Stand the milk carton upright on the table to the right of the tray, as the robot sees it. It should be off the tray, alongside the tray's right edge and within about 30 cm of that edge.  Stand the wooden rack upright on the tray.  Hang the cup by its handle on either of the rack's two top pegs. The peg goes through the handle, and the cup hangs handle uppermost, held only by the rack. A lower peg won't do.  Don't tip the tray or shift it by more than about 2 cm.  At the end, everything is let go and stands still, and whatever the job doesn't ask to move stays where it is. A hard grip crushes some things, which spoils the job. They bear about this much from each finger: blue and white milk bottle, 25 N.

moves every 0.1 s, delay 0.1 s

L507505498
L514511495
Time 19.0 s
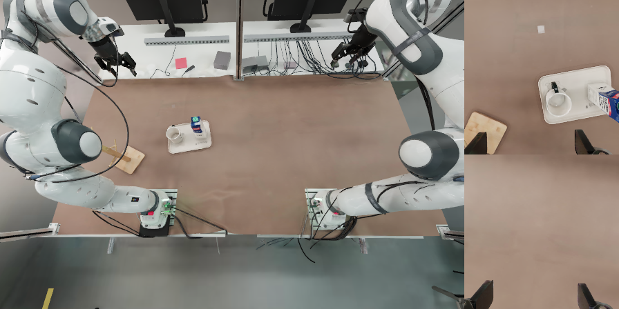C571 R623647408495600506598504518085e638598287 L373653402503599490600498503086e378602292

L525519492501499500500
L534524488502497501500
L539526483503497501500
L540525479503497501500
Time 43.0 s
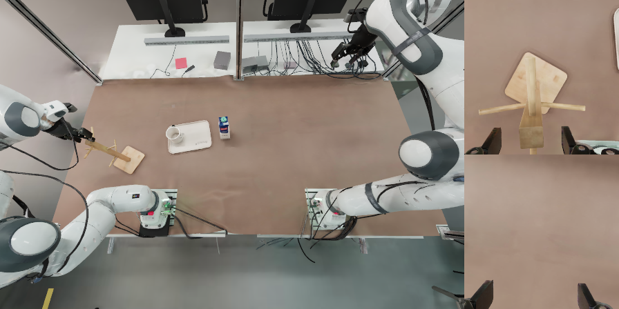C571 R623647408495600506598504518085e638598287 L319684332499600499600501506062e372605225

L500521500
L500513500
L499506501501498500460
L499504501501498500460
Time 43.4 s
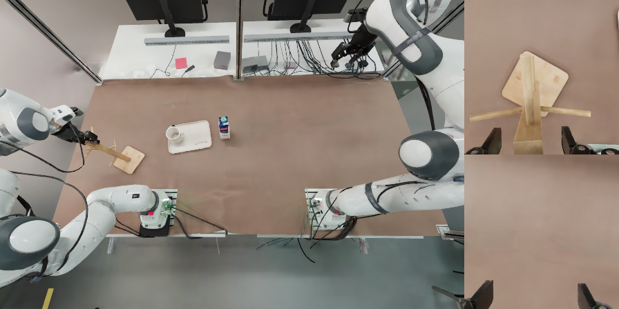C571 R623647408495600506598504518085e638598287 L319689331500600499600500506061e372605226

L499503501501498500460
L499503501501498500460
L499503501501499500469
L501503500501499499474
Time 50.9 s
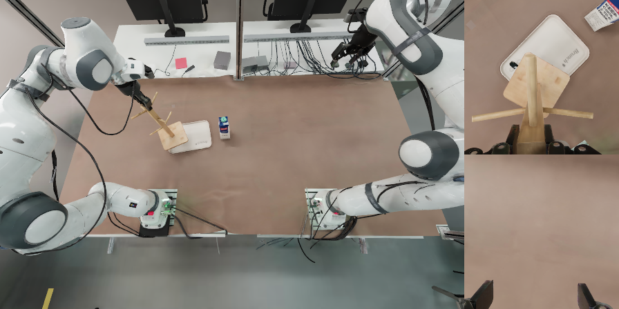C571 R623647408495600506598504518085e638598287 L402660364500600500583500444026e374598249

L535494517500507501490
L536494518500508500490
L542493520500509500490
L534493517500507500490
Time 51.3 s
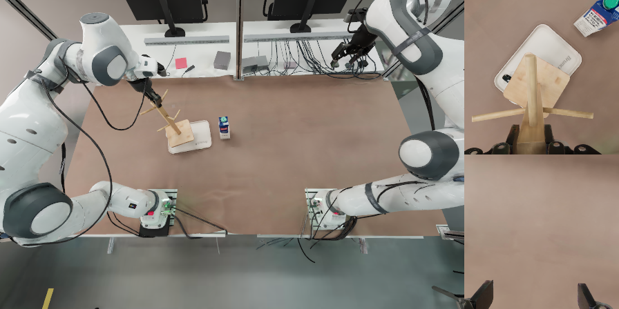C571 R623647408495600506598504518085e638598287 L413660368499600500578500437026e376597255

L533493517500507500490
L530494516500507500490
L529493514500507500490
L526493513501506500490
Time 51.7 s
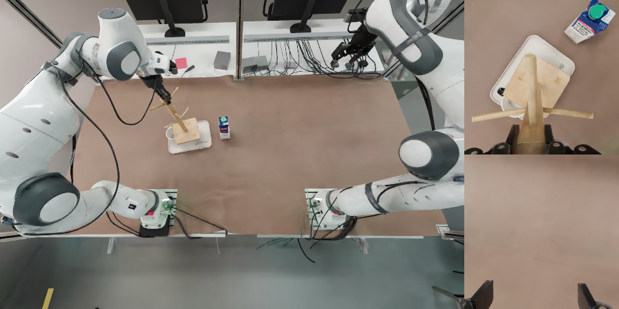C571 R623647408495600506598504518085e638598287 L423660373499600500573500431026e379596262

L523493511501505500490
L517493508500503500490
L514492507500503500490
L512492506
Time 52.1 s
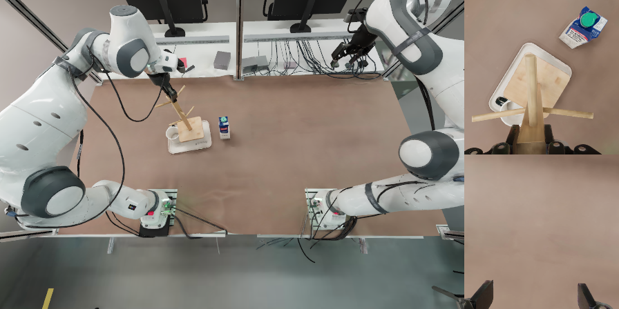C571 R623647408495600506598504518085e638598287 L429660375499600500569500428026e381597266

L511492505500502500490
L511493504
L512493503500502500490
L511493503
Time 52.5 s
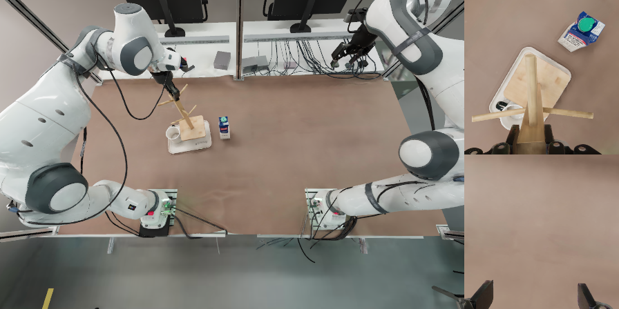C571 R623647408495600506598504518085e638598287 L432660377499600500568501427026e383597269

L509493502
L506493501
L503493500
L502493499
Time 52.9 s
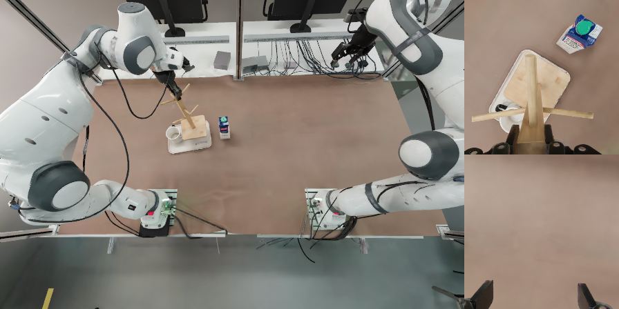C571 R623647408495600506598504518085e638598287 L434660378500600500567501426026e383597270

L502494498
L501496498
L500498499
hold
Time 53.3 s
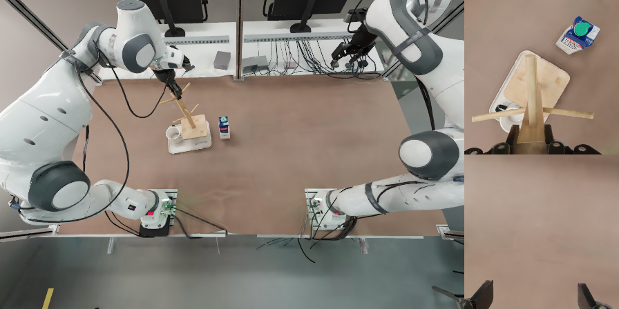C571 R623647408495600506598504518085e638598287 L434658378500600500566501425026e383597270

hold
hold
hold
hold
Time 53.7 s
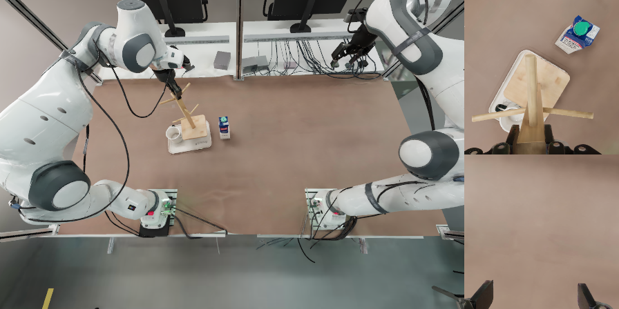C571 R623647408495600506598504518085e638598287 L434659378499600500567500425026e384597270

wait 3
L500508499
L499516500500500501490
L497530500
L496542500
L494550500
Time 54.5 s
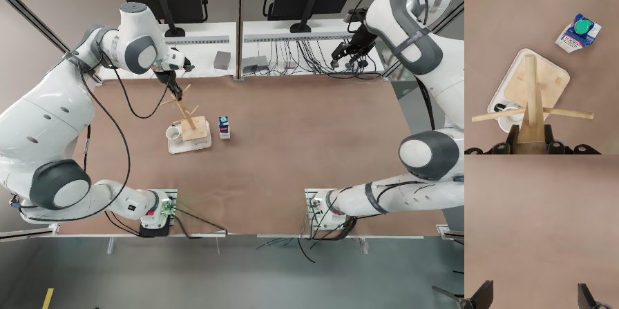C571 R623647408495600506598504518085e638598287 L434662378499600499567500426026e384597271

L493551498
L493538497
L494532497
L494526497
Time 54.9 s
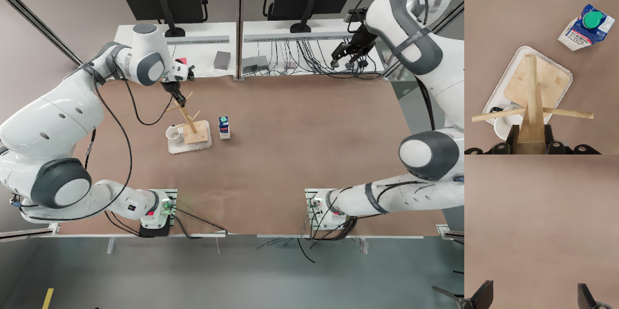C571 R623647408495600506598504518085e638598287 L433675378499600498567500426026e384597271

L495524498
L495522498
L495520498
L495518498
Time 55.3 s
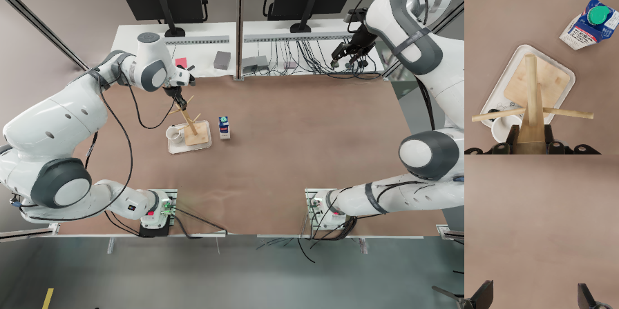C571 R623647408495600506598504518085e638598287 L433682378499600498567500426026e384597272

L496516498
L496513499
L496513499
L496513499
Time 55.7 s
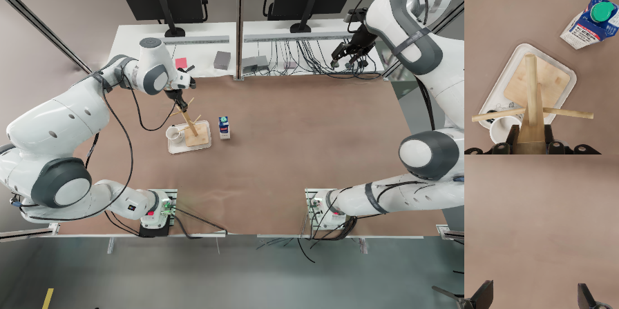C571 R623647408495600506598504518085e638598287 L433685378499600498567500426026e384597272

L496513499
L496510499
L496508499
L497505499
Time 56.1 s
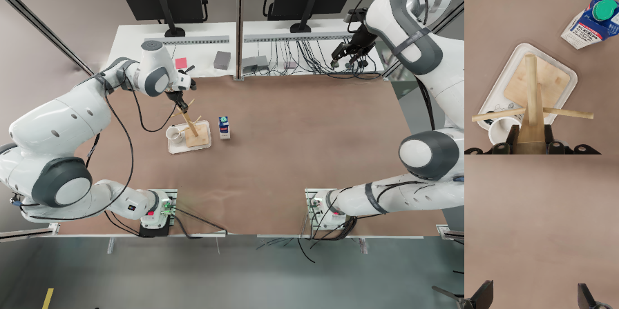C571 R623647408495600506598504518085e638598287 L433687378499600498567500426026e384597272

L497505499
L497504499
L497504499
L496504498502502500536
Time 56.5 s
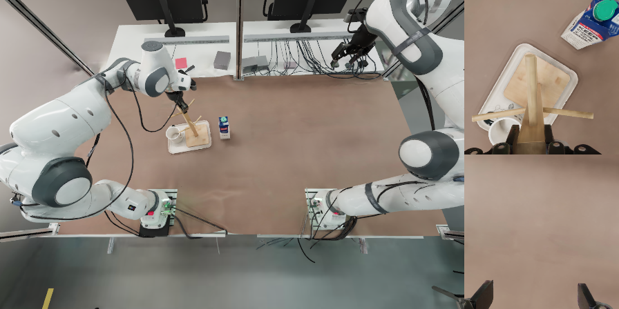C571 R623647408495600506598504518085e638598287 L433688378499600499567500426026e384597272

L496502498501502500536
L496501498501502500536
L496501497501501500527
L495501496500501500515
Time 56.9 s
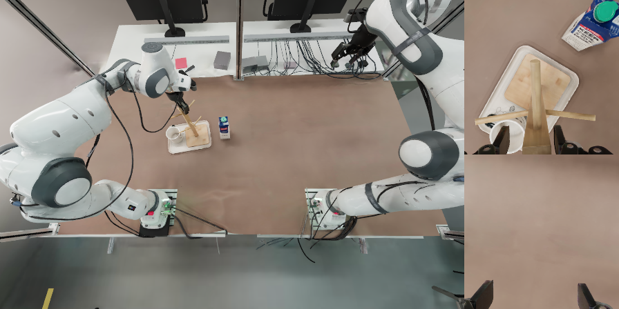C571 R623647408495600506598504518085e638598287 L433688378499600500567500426052e384597272

L496501496
L497501498
hold
hold
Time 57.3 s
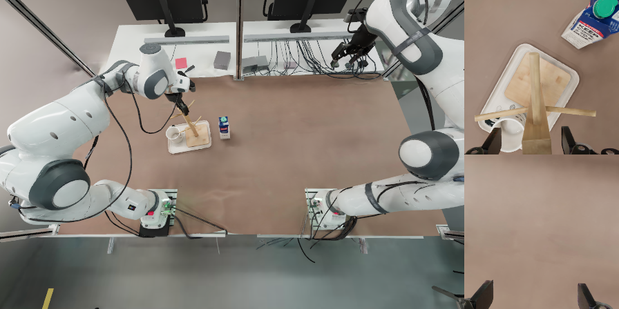C571 R623647408495600506598504518085e638598287 L432688377499600500566501425062e383597270

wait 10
L500492501
L501483501
L499462501
L498443499499499501500
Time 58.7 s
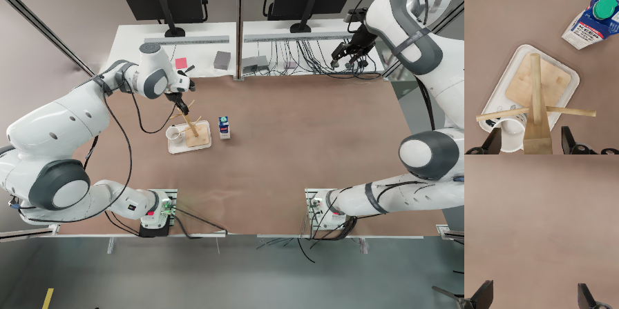C571 R623647408495600506598504518085e638598287 L432687378499600501566501425062e383597270

L483445498497494501480
L469456497496489502480
L461471497495486502481
L456491497493483503500
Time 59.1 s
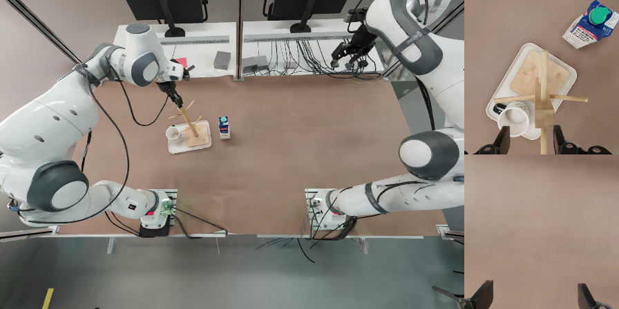C571 R623647408495600506598504518085e638598287 L427673378499600499570500428044e382597269

L455504497492481503500
L462509497492483503500
L466519497492482503500
L469528497491481503500
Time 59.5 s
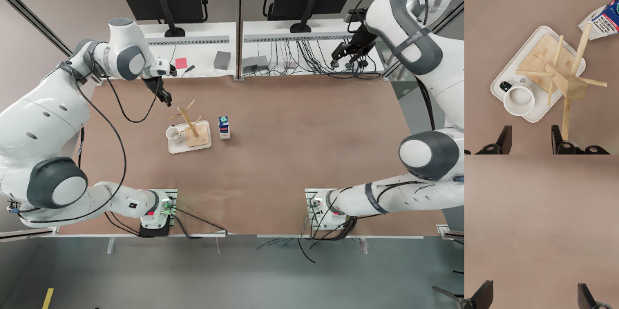C571 R623647408495600506598504518085e638598287 L414672378498600492580497440042e381597270

L475531498492483503500
L478536498491483503500
L480539499491482503500
L482538499492483502500
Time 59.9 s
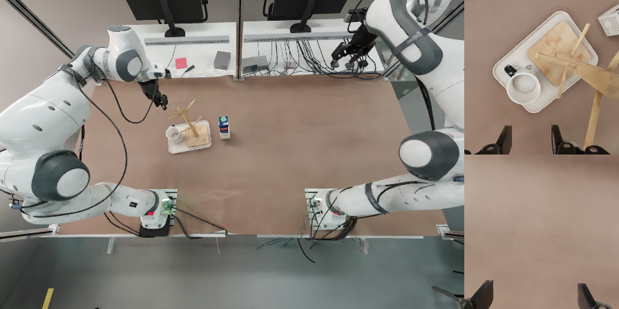C571 R623647408495600506598504518085e638598287 L405681377497599484589496454042e381597273

L483541500493482502500
L484543501493481501500
L487542500493482501500
L487544500493481501500
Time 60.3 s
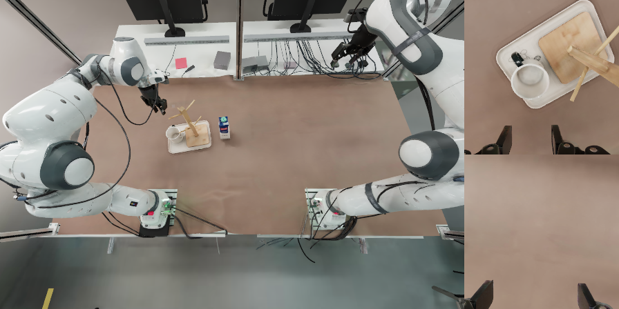C571 R623647408495600506598504518085e638598287 L398694377497597476596495471042e381598279

L488546501493481501500
L488545501493481501500
L488546501493481501500
L488547501493481502500
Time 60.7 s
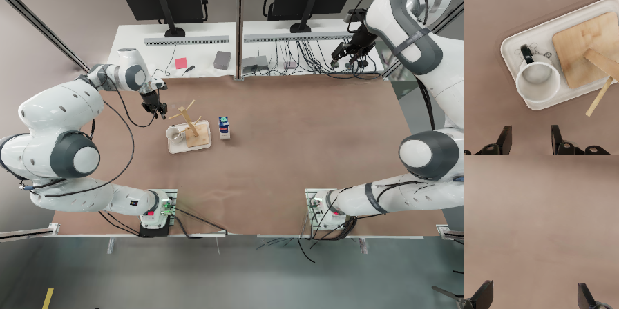C571 R623647408495600506598504518085e638598287 L394706377500595470599496486042e381600285

L488545501493482502500
L489543501493483502500
L491538501494484501500
L493532501495486501500
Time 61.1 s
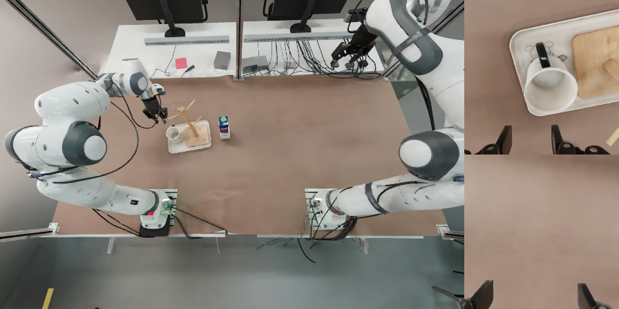C571 R623647408495600506598504518085e638598287 L388720376504593463600498503042e382603294

L495525502496488501500
L496520502497489501500
L498514502497491501500
L499512502498492501500
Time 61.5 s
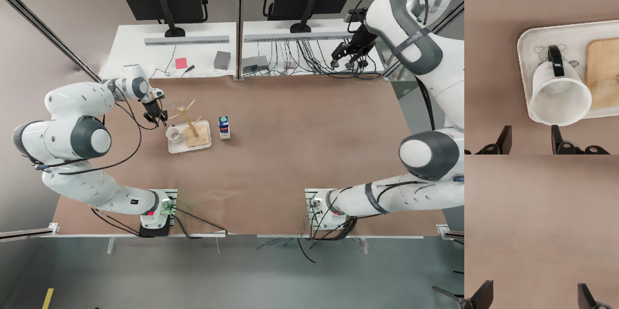C571 R623647408495600506598504518085e638598287 L386727376506592461599499511042e381605298

L500510503498493501500
L500510504498493500500
L500511503498493500500
L499512504498493501500
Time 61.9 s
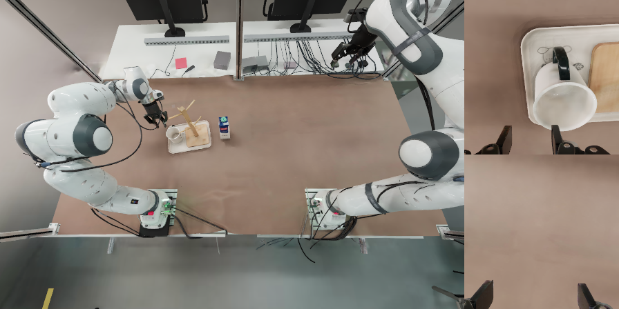C571 R623647408495600506598504518085e638598287 L385729376507591460599499516042e381606300

L499510504498494501500
L501507504498495501500
L502504505499496500500
L502502505499497500500
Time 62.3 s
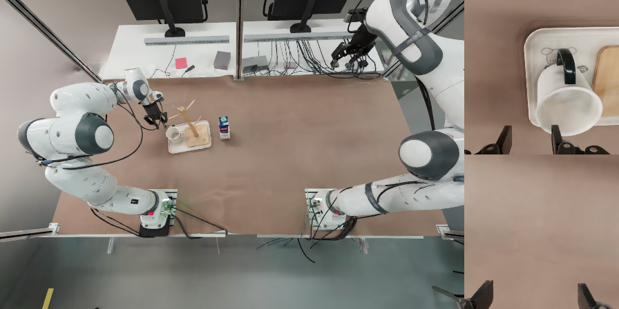C571 R623647408495600506598504518085e638598287 L384732376508591459598500518042e381607301

L502502505499497500500
L502502505499497500500
L502502504
L502502502
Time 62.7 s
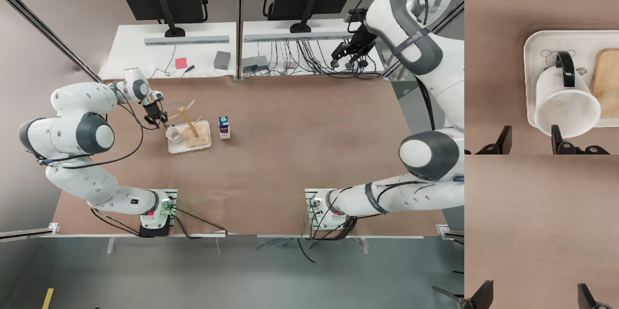C571 R623647408495600506598504518085e638598287 L384732377509591459598499520042e381607302

hold
L502499499
L502498498
L501497498
